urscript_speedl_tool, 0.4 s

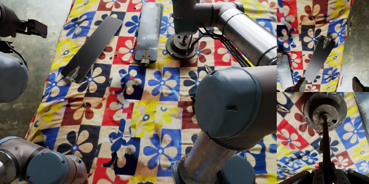R 266 587 716, 43 76 49, -76 1 65, 16. L -322 447 424, 3 87 50, -100 1 4, 88. Camera 873, 2 89 45, 100 -2 0

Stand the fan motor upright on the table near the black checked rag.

speedl(in_tool([-0.006, 0.001, -0.007, 0.00, 0.00, 0.00]), a=5) # right
rq_move(255) # right
speedl(in_tool([0.000, 0.000, 0.000, 0.00, 0.00, 0.00]), a=5) # left
rq_move(0) # left
